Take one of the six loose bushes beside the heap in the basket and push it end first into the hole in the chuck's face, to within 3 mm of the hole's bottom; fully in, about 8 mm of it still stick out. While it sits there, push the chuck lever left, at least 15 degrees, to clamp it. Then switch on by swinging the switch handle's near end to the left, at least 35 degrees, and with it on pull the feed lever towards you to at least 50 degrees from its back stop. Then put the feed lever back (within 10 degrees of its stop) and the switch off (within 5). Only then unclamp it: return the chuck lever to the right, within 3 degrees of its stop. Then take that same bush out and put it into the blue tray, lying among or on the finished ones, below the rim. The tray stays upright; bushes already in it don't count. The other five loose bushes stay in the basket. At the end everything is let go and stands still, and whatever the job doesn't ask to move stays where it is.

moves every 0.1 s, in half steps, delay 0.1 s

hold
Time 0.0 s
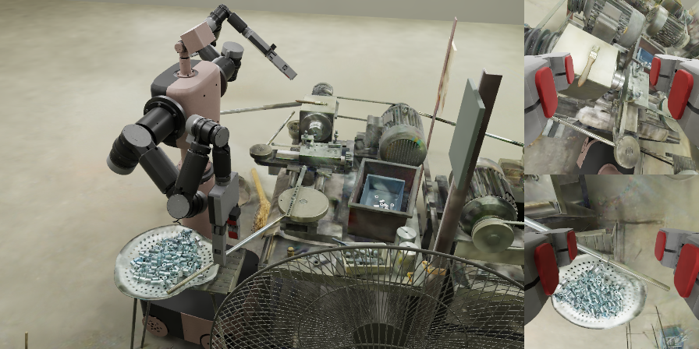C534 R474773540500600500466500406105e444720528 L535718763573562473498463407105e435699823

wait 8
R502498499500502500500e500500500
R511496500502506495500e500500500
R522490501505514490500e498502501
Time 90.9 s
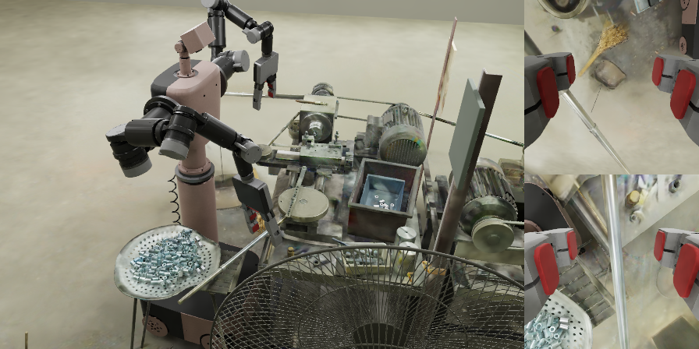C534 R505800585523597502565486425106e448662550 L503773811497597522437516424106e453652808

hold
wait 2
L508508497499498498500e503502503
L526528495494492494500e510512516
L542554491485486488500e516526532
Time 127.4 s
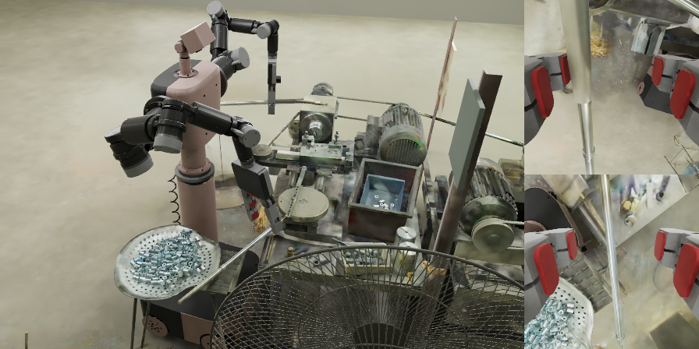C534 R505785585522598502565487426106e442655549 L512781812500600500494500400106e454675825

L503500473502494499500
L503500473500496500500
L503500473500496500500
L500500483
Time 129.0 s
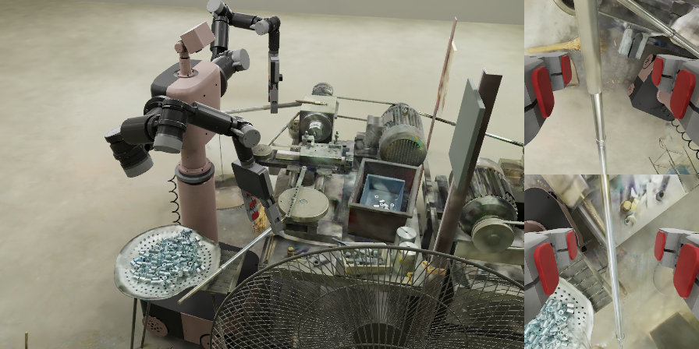C534 R505785585522598502565487426106e442655549 L514773800500600500504500400106e458669822

L500472500
L500472500
L501484502
hold
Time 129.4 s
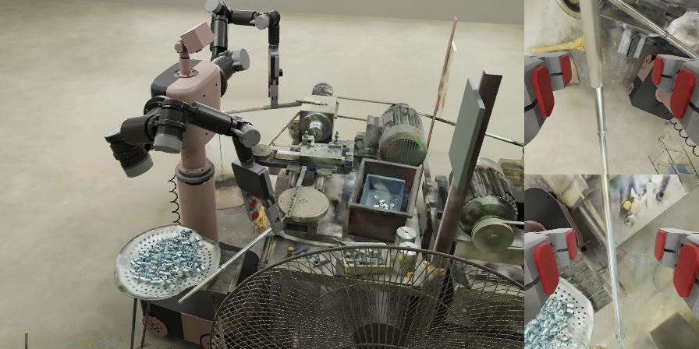C534 R505785585522598502565487426106e442655549 L514767800500600500504500400106e457667820

hold
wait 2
L501498497e500500500
L505494492499502496500e496510506
L512488485493506492500e488524513
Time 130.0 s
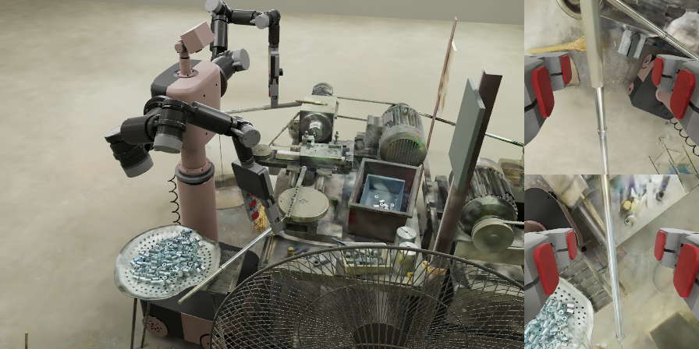C534 R505785585522598502565487426106e442655549 L514766800501600500503500400106e457667821

L517480477490508489500e485536516
L519472472488508485500e484546521
L524466468485510482500e485558523
L526460467484514478500e489566523
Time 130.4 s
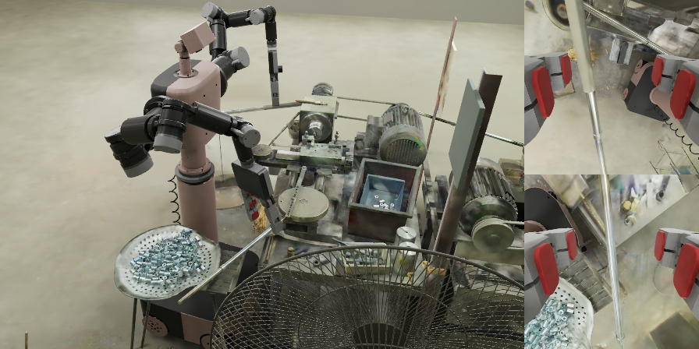C534 R505785585522598502565487426106e442655549 L517762796509599492497492400106e454676824

L526456465483516476500e495572521
L527452464484518474500e502576518
L526450467485522471500e512578515
L526448471487522471500e521578511
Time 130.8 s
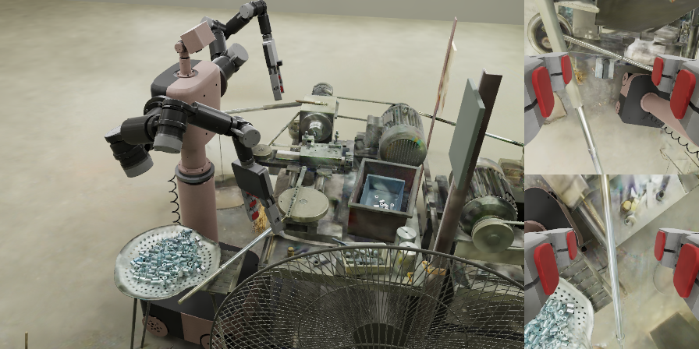C534 R505785585522598502565487426106e442655549 L522753789524595478482482403106e453691828

L525448474490522467500e530572506
L522448479492522467500e533568503
L522450484495522468500e540556500
L520452486497520469500e545548496
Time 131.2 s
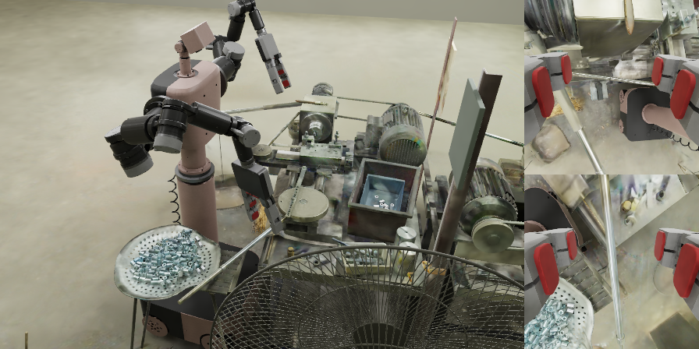C534 R505785585522598502565487426106e442655549 L526742784540585467462483409106e459706830

L520454491497518469500e545540494
L518460496500516472500e540532494
L516464498502514476500e538522493
L512472498501510480500e530516495
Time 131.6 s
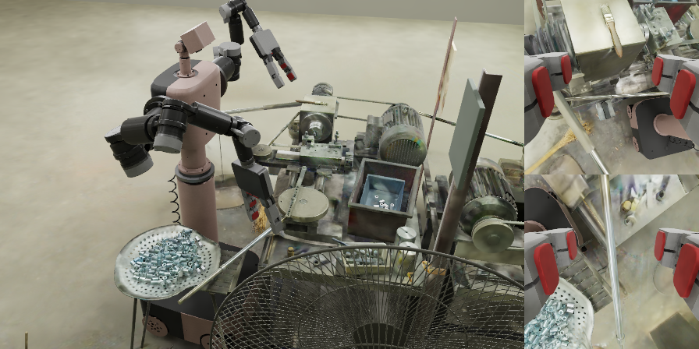C534 R505785585522598502565487426106e442655549 L530733783552576460447492415106e468714829

L508480499501506485500e522512496
L506486500498504490500e514508497
L504494499e506502498
hold
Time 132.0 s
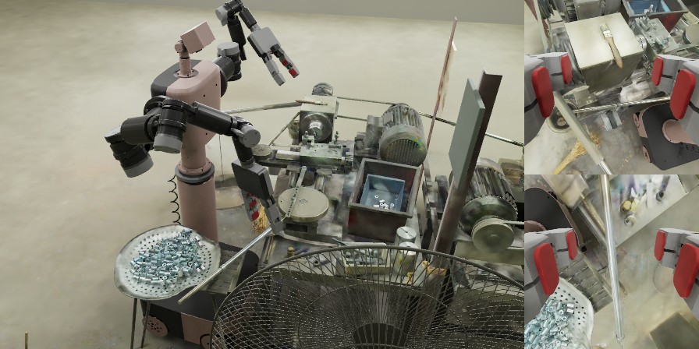C534 R505785585522598502565487426106e442655549 L532729782557570458443497418106e472716828

hold
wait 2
L501500497500502500500e504498501
L508502486501508502500e518500498
L519502470499516503500e537500495
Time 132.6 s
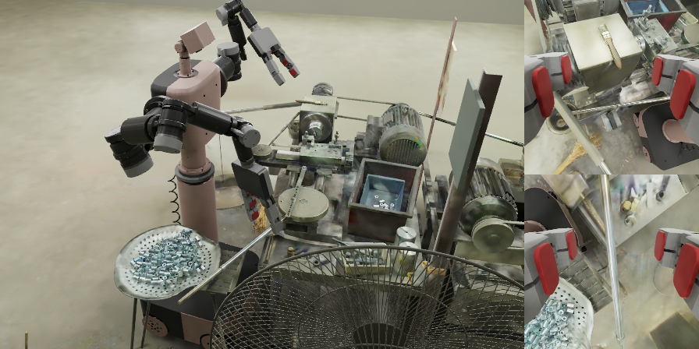C534 R505785585522598502565487426106e442655549 L532729782557570457441498419106e474716828

L527504456497522503500e552504490
L531508446496526506500e567504484
L536510434498532505500e578502476
L536514423500538506500e588498468
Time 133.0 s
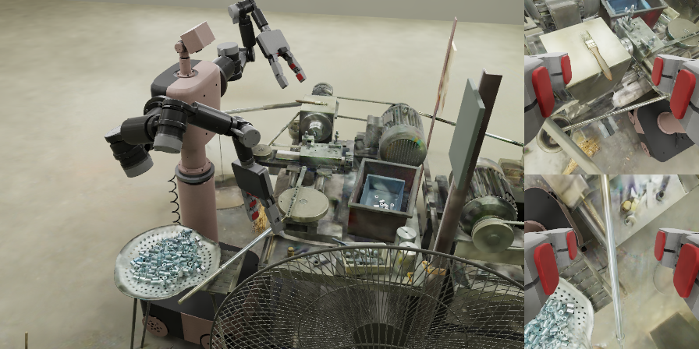C534 R505785585522598502565487426106e442655549 L538731772546571447428494431106e486716825

L537516414503540508500e595492457
L534522407506542511500e598488447
L531526404510542509500e598482435
L525534404514542510500e592478426
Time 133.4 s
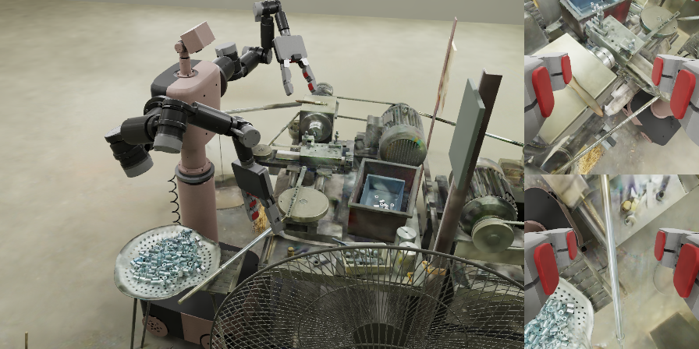C534 R505785585522598502565487426106e442655549 L546734753524575438411491455106e506715815

L518540404520542508500e585472418
L515544412525540506500e579468412
L510546422529540504500e568464407
L508548435532538501500e557462405
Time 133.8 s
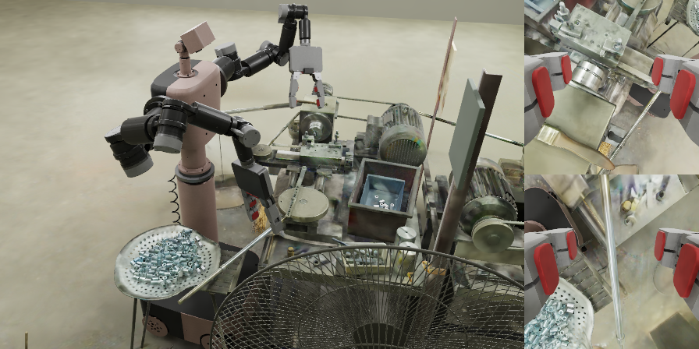C534 R505785585522598502565487426106e442655549 L550744734501585447402491483106e523709798

L509546448535534498500e544462405
L511542460537530495500e534462407
L514536474536526493500e524466413
L515530484533522492500e516468420
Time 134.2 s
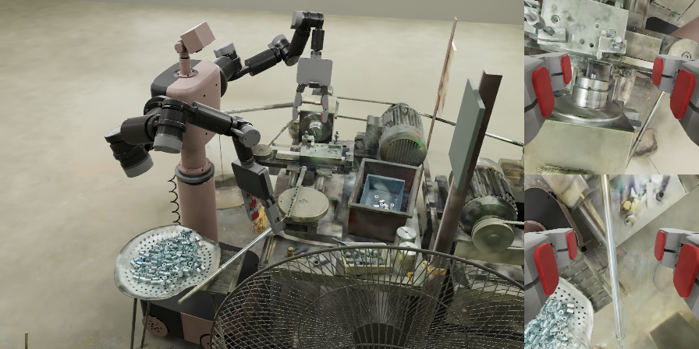C534 R505785585522598502565487426106e442655549 L553753724493596472400494506106e533701778

L517524494531520491500e508472429
L518516498528516490500e503476437
L517508500523512492500e501478451
L513504500517510494500e500484464
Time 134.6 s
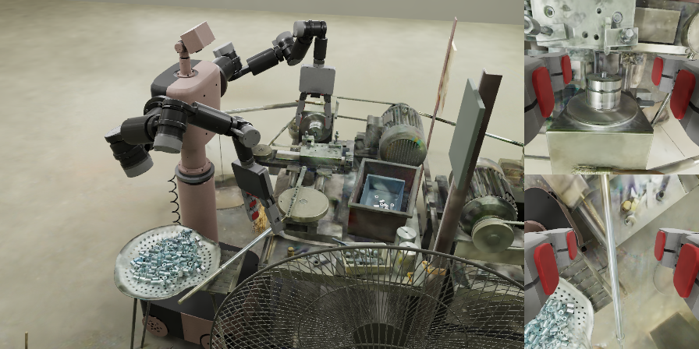C534 R505785585522598502565487426106e442655549 L557758722497600494402498519106e535696764

L507502502509504497500e499492479
Le499498492
hold
hold
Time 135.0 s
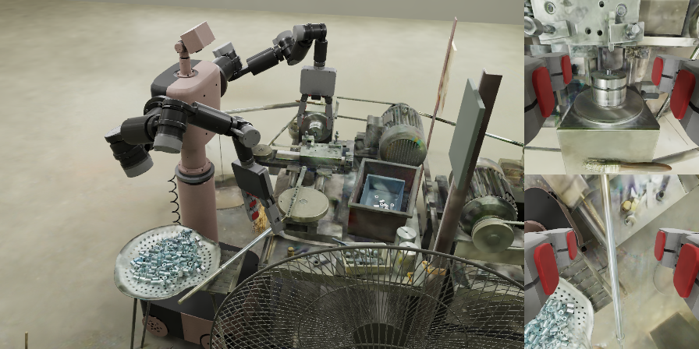C534 R505785585522598502565487426106e442655549 L558758722499600500402499522106e535694760

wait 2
L502512499
L503522501502500499500
L501516502
L502516499
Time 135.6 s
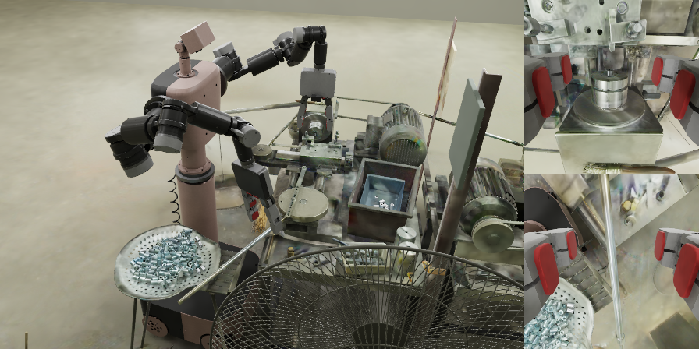C534 R505785585522598502565487426106e442655549 L558760722500600500403499522106e535695760

L503520501
L501516502
L503514501502500499500e501520491
L503516501e500522489
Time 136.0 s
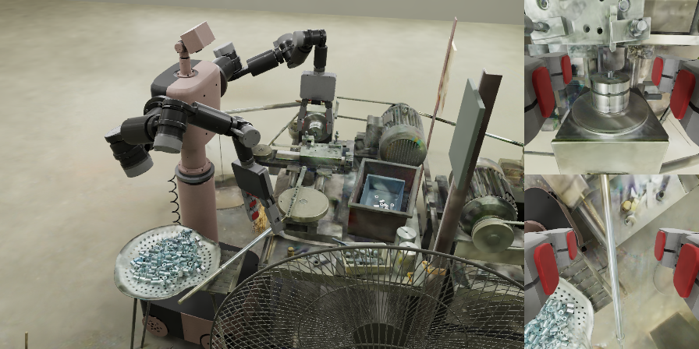C534 R505785585522598502565487426106e442655549 L559764722500600501402500522106e535698760

L501516497
L500512500
L501512502
L500512500
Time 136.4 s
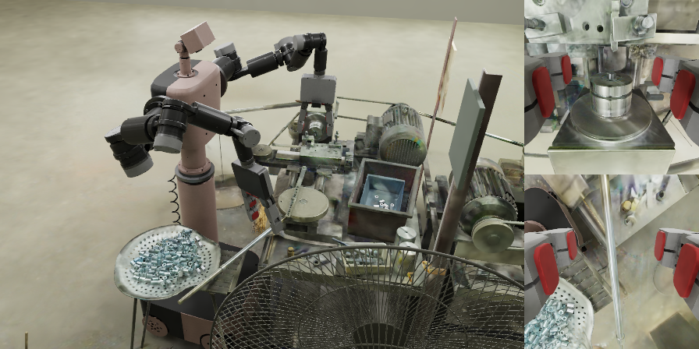C534 R505785585522598502565487426106e442655549 L559767723500600502403500522106e535701759

L500510500
L501508502
L501508502
L500508500
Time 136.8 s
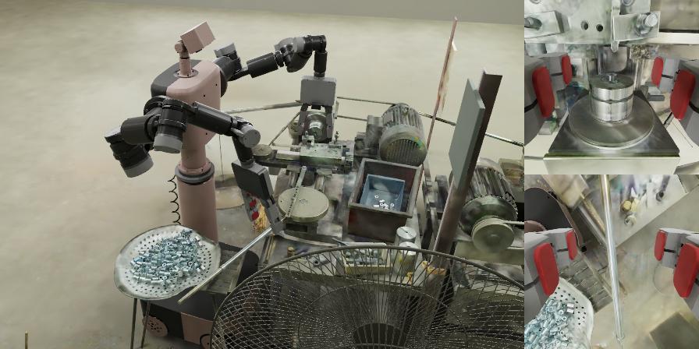C534 R505785585522598502565487426106e442655549 L559769723500600501403500522106e535703760

L500506500
L500506500
L500506500
L500506500
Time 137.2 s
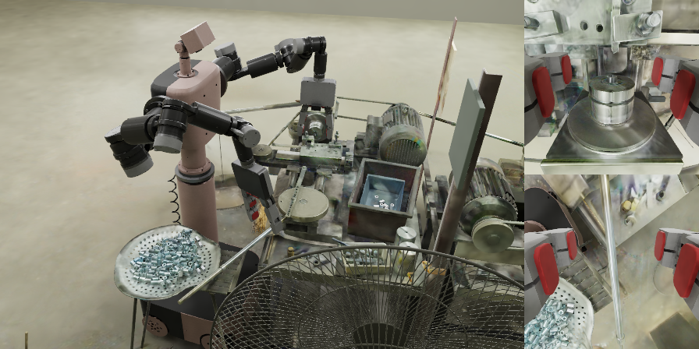C534 R505785585522598502565487426106e442655549 L559770722500600501403500523106e535704760

L501504502
L501504502
L500504500e500512494
L500504500e500512494
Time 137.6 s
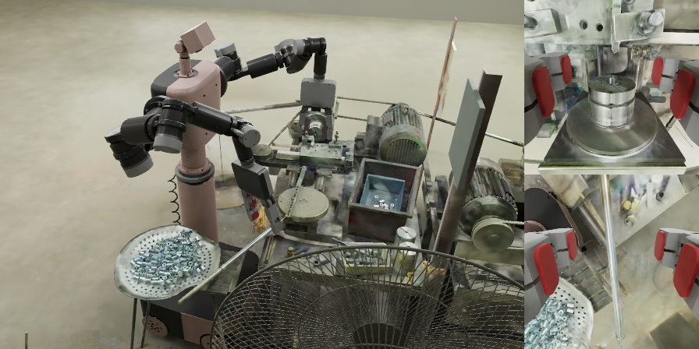C534 R505785585522598502565487426106e442655549 L560771723500600501402500522106e535704760

L499506498
L500506500
L500504500
L498504501
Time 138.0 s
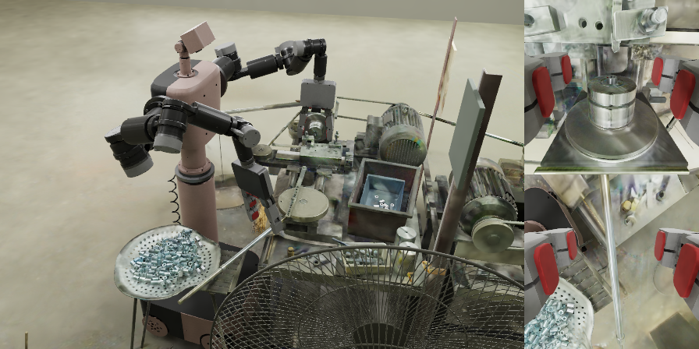C534 R505785585522598502565487426106e442655549 L559773723500600502402500522106e535706760

L500504500
L500504500
hold
hold
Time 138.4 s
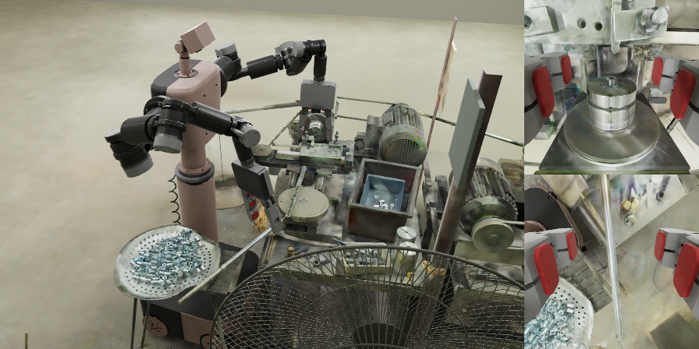C534 R505785585522598502565487426106e442655549 L559773723500600502403500522106e535707760

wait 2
L500500500500500500460
L500500500502500499460
L500500500502500499462
L500500500500500500468
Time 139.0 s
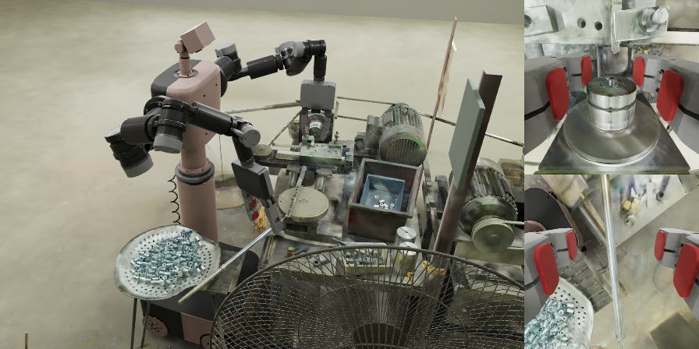C534 R505785585522598502565487426106e442655549 L560773723500600502403500522042e535707760

L500500500500500500506
hold
hold
hold
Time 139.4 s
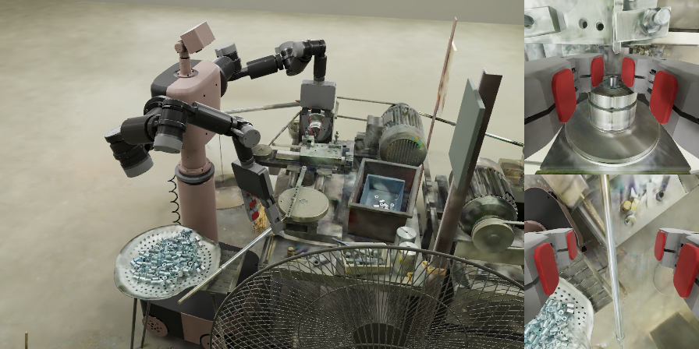C534 R505785585522598502565487426106e442655549 L560773722501600502402500522028e535707760

hold
hold
hold
hold
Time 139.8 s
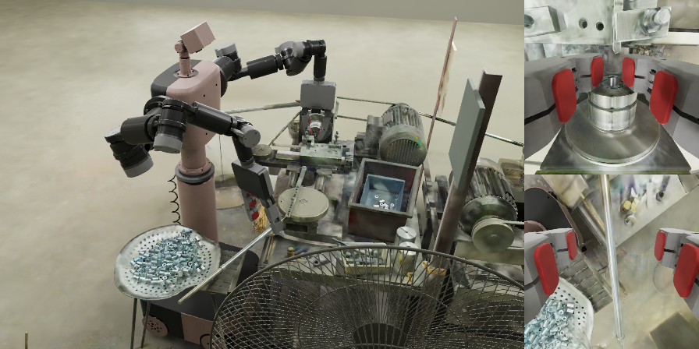C534 R505785585522598502565487426106e442655549 L560773723501600502402500522030e535707760

hold
hold
hold
hold
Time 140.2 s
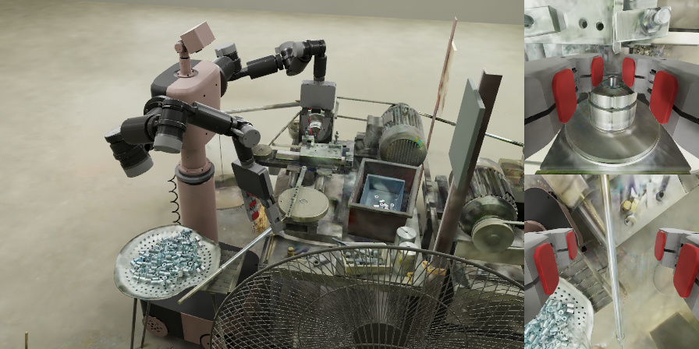C534 R505785585522598502565487426106e442655549 L560773723501600502402500522031e535707760

hold
hold
hold
hold
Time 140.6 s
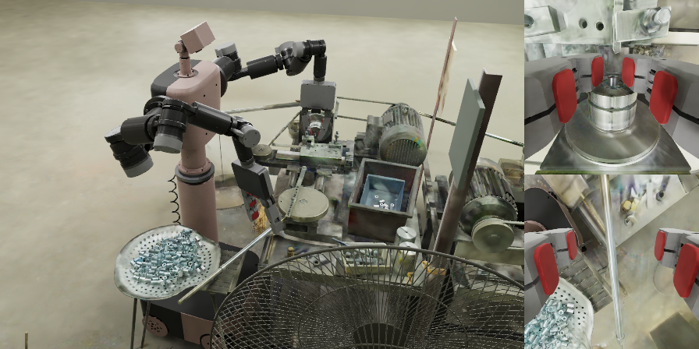C534 R505785585522598502565487426106e442655549 L560773723501600502402500522031e535707760

hold
hold
hold
hold
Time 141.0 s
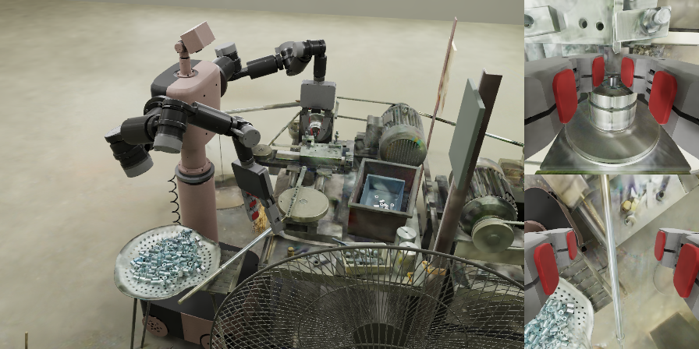C534 R505785585522598502565487426106e442655549 L560773723501600502402500522030e535707760

hold
hold
hold
hold
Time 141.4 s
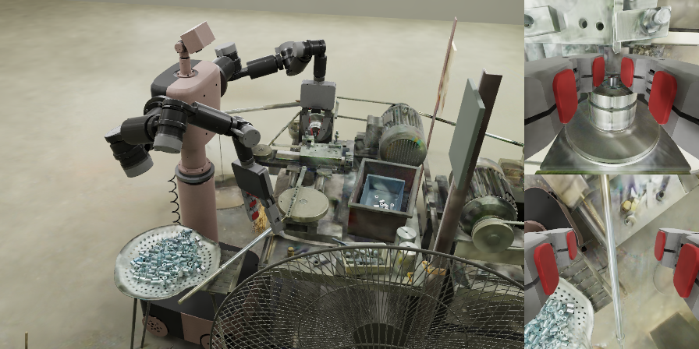C534 R505785585522598502565487426106e442655549 L560773723501600502402500522029e535707760

hold
hold
hold
hold
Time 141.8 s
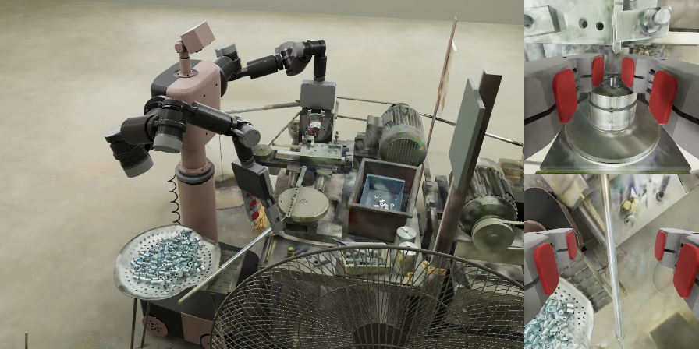C534 R505785585522598502565487426106e442655549 L560773723501600502402500522029e535707760

hold
hold
hold
hold
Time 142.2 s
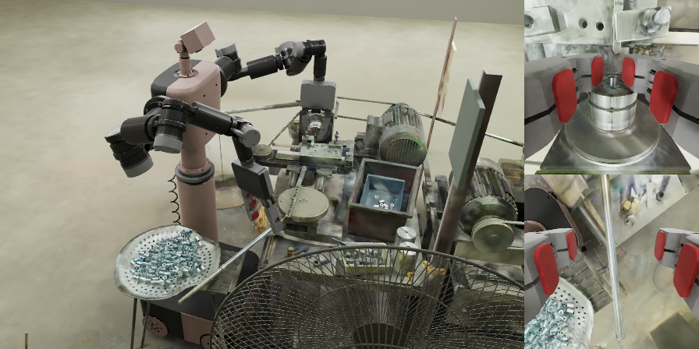C534 R505785585522598502565487426106e442655549 L560773723501600502402500522031e535707760

hold
hold
hold
hold
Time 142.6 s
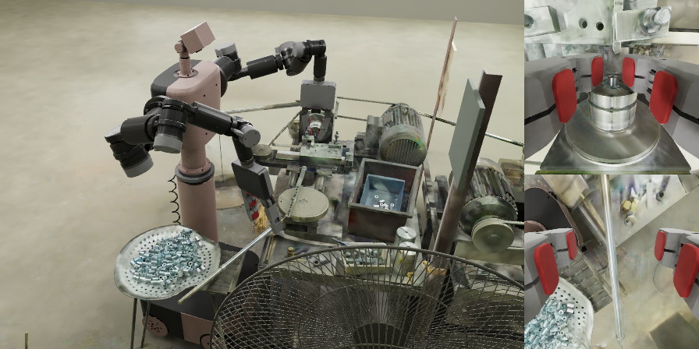C534 R505785585522598502565487426106e442655549 L560773723501600502402500522031e535707760

hold
hold
L501500502
L503500503497500499500
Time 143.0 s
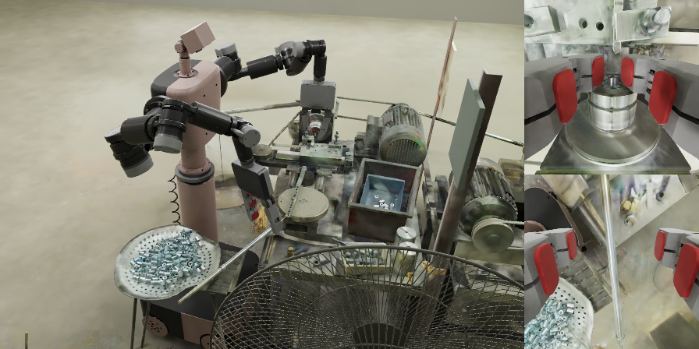C534 R505785585522598502565487426106e442655549 L560773723501600502402500522030e535707760

hold
hold
hold
hold
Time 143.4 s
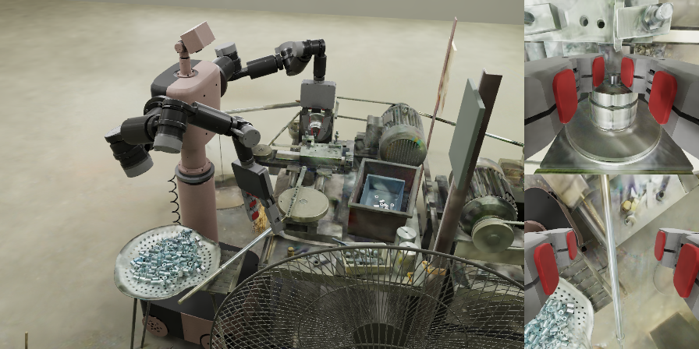C534 R505785585522598502565487426106e442655549 L560773723501600501402501522029e535707761

hold
hold
hold
hold
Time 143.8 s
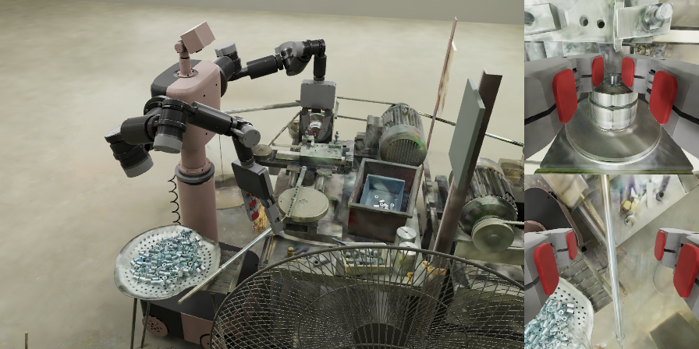C534 R505785585522598502565487426106e442655549 L560773723501600501402501522029e535707761

hold
hold
hold
hold
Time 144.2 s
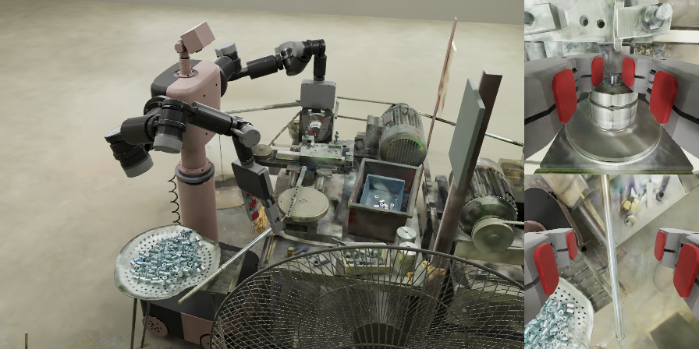C534 R505785585522598502565487426106e442655549 L560773723501600501402501522030e535707761

hold
hold
hold
hold
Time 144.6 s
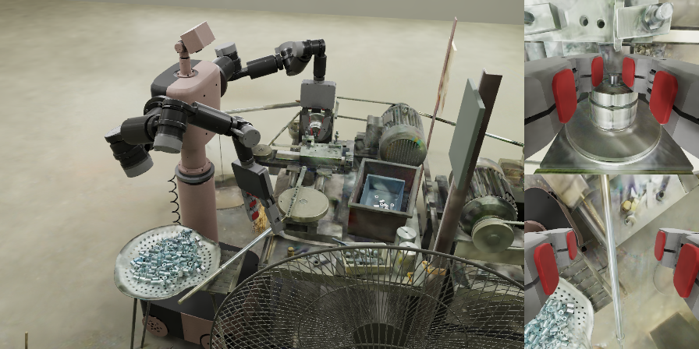C534 R505785585522598502565487426106e442655549 L560773723501600501402501522031e535707761

hold
hold
hold
hold
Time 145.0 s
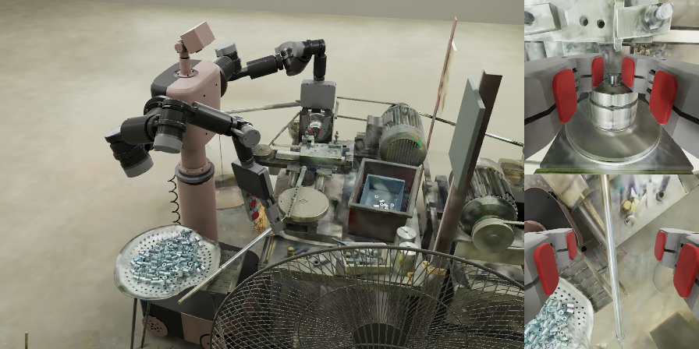C534 R505785585522598502565487426106e442655549 L560773723501600501402501522031e535707761

hold
hold
hold
hold
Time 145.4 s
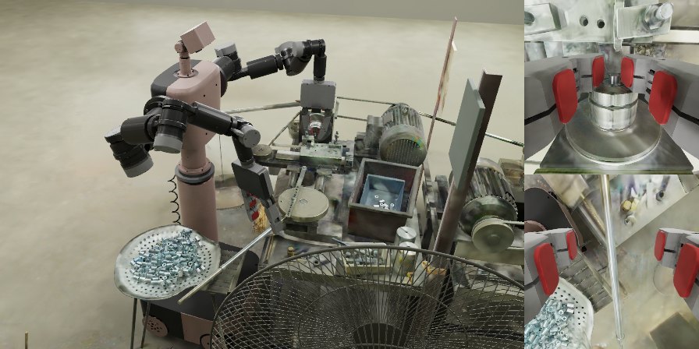C534 R505785585522598502565487426106e442655549 L560773723501600501402501522029e535707761

hold
hold
hold
hold
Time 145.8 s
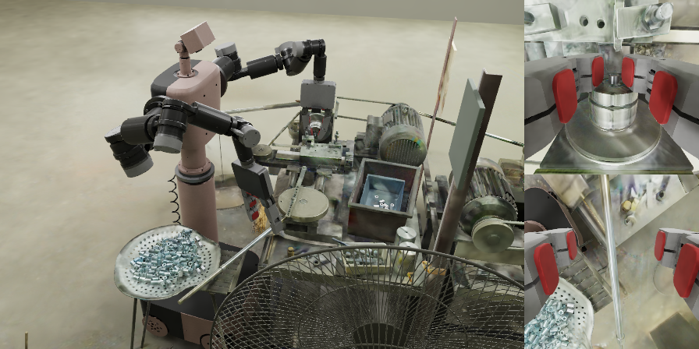C534 R505785585522598502565487426106e442655549 L560773723501600501402501522029e535707761

hold
hold
hold
hold
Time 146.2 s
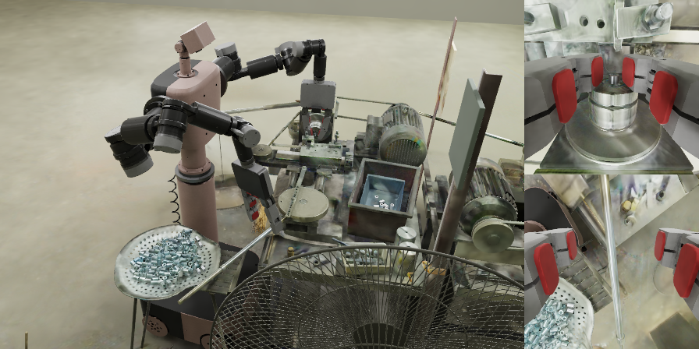C534 R505785585522598502565487426106e442655549 L560773723501600501402501522031e535707761

hold
hold
hold
hold
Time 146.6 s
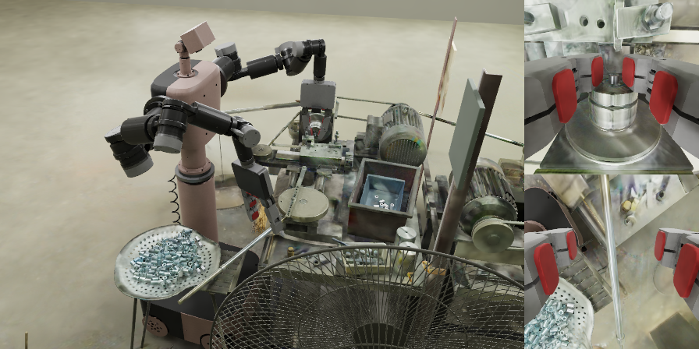C534 R505785585522598502565487426106e442655549 L560773723501600501402501522031e535707761

hold
hold
hold
hold
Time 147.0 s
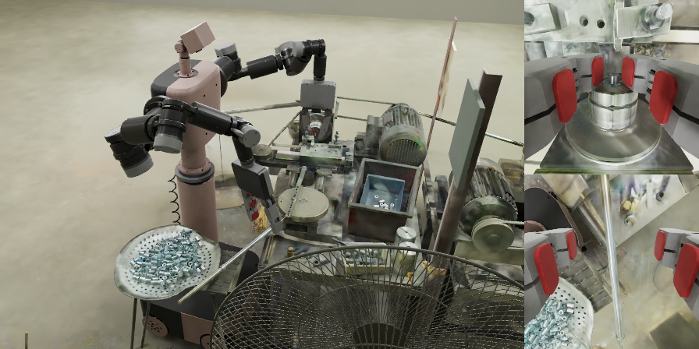C534 R505785585522598502565487426106e442655549 L560773723501600501402501522031e535707761

hold
hold
hold
hold
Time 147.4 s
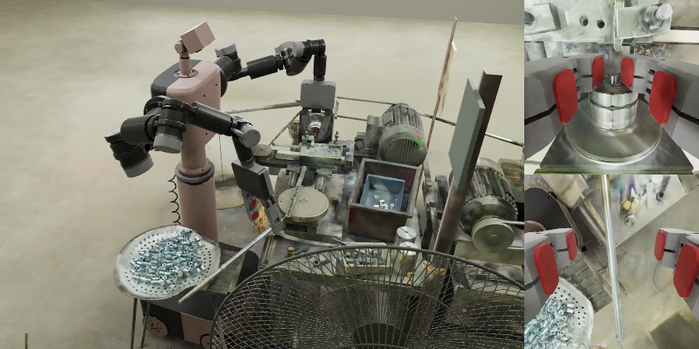C534 R505785585522598502565487426106e442655549 L560773723501600501402501522029e535707761

hold
hold
L498500501
L497500503
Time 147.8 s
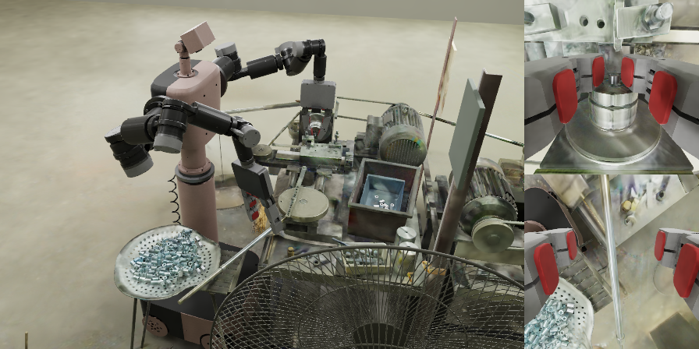C534 R505785585522598502565487426106e442655549 L560773723501600501402501522028e535707761

hold
L499502503
L497502503
L496502501
